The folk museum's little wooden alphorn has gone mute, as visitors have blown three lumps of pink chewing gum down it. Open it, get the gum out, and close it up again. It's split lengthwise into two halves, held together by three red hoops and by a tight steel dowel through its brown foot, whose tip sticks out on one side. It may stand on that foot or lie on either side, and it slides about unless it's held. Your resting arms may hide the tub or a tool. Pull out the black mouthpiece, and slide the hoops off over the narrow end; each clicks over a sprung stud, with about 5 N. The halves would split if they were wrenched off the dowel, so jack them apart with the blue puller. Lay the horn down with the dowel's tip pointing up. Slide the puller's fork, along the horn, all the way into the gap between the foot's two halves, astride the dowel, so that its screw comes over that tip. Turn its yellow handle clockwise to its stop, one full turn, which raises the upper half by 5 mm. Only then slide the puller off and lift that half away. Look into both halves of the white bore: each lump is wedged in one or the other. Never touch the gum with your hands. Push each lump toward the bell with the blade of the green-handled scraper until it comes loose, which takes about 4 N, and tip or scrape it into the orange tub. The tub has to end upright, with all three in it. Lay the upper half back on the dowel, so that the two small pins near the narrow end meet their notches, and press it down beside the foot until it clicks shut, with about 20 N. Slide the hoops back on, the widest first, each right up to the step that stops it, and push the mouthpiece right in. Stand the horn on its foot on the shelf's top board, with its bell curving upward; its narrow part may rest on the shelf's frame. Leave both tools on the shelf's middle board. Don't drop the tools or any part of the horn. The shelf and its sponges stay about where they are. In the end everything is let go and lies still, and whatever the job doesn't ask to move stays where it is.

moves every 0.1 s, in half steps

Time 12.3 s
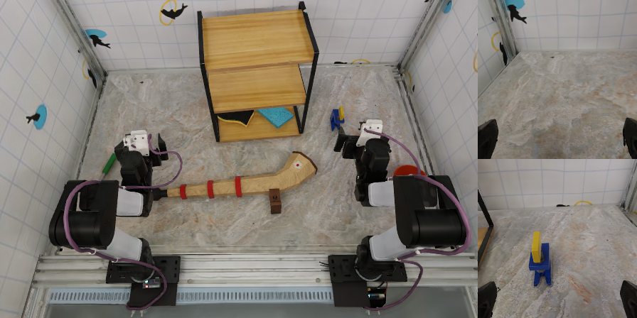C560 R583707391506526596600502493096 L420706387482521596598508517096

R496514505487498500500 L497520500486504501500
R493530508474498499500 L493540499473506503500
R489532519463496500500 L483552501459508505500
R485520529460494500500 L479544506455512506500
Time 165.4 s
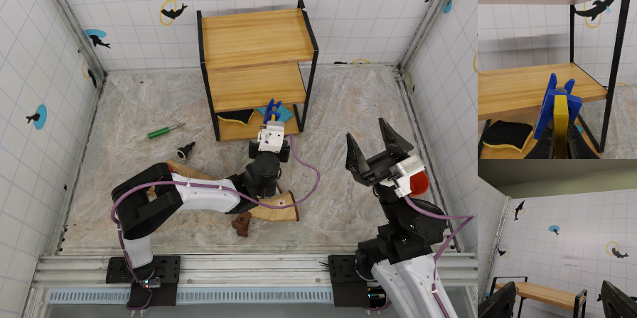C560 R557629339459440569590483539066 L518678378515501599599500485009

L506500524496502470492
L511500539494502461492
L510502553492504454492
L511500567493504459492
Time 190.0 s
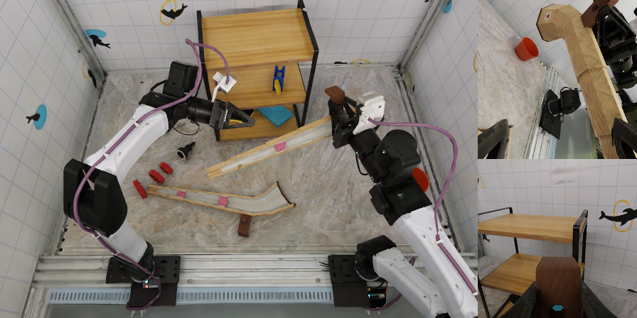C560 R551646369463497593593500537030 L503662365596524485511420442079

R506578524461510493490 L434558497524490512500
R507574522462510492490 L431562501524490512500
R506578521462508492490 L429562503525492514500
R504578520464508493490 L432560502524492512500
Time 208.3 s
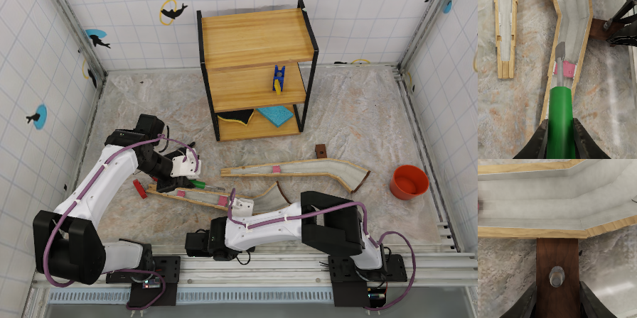C560 R497729322517585551597494478030 L464702343556583501498502400018

R552494492500492500490
R550494490497486500490
R543494492496480502490
R541494493496474502490
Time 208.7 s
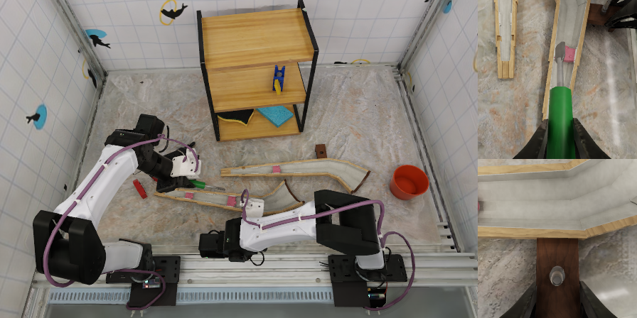C560 R505729322515584553598493483030 L464702343556583501498502400018

R539494494497474503490
R539496494497474503490
R536498494497478503490 L504520495502498501490
R534500495496482502490 L508540491504496501490
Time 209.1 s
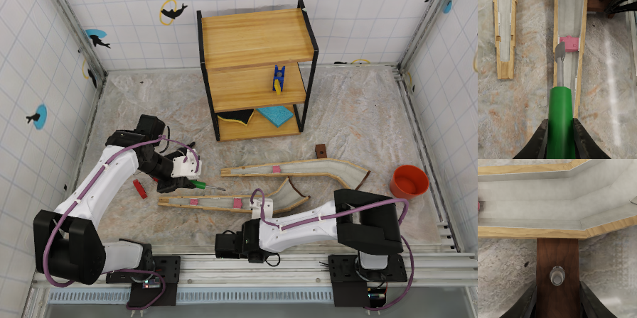C560 R511729322510584554600493494030 L464704343556583500498502400018

R524502494496486502490 L513556482
R518502494496490502490 L512550486507496501490
R516504493496494502490 L511538496511496502490
R516504493496496502490 L505520507511494502490
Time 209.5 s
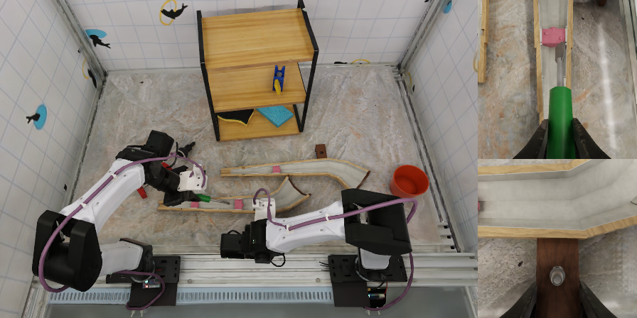C560 R512729322507583555600493498030 L467713337556583498497500400018

R515504492 L502518510509494502490
R515504492 L501518511507494504490
R515504492 L499522507506496505490
R515504492 L498522506505496504490
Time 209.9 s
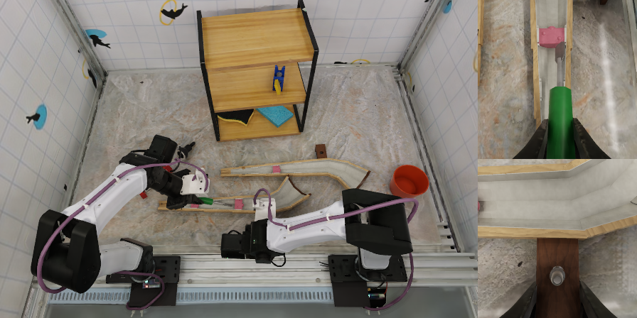C560 R512730322507583555600493498030 L468716337556583499497501400018

R515504492 L495516509503496505490
R512504492 L495516506503496505490
R508504491 L496518505502496507490
R507504492 L494524500499496507490
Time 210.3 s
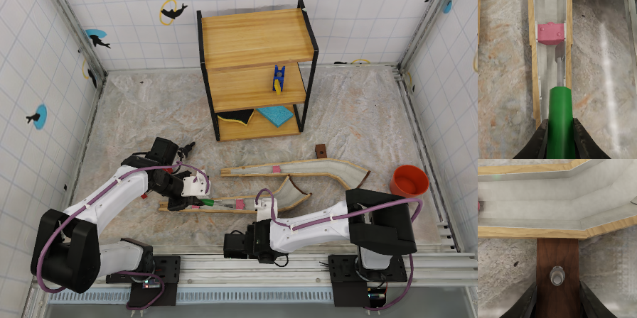C560 R513730322506583555600494499030 L468717336556583499497501400018

R507504492 L494524500499496507490
R504504493 L492518503499496507490
R504504493 L493514505500496506490
R502502494 L492510506502496507490
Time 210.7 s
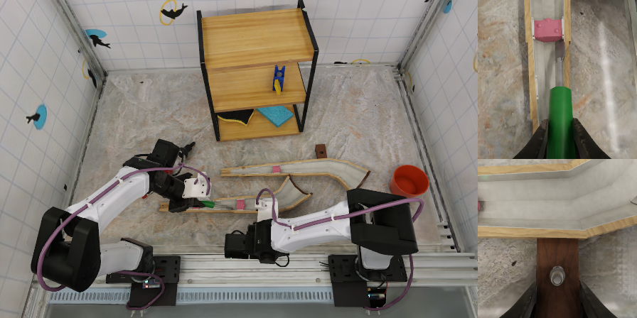C560 R514730322506583555600493500030 L469719336556583498496501400018

R502502494 L492510506502496507490
R501502496 L490510505500496506490
R501502496 L490508505500496506490
R501502496 L492508503500496506490
